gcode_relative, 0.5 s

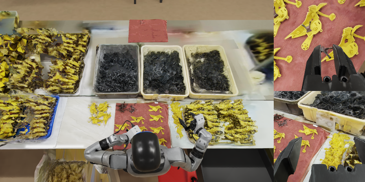R 242 -272 191, 87 40 -30, 39 -92 -8, 84. L 181 45 45, 31 -55 -78, -86 -52 2, 19. Camera -102 47 1148, 50 -3 -87, -7 -100 -1

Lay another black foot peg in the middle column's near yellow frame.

T2 G91 G1 X-21.4 Y-1.1 Z-1.2 A1.5 B1.0 C-3.8 S12.5
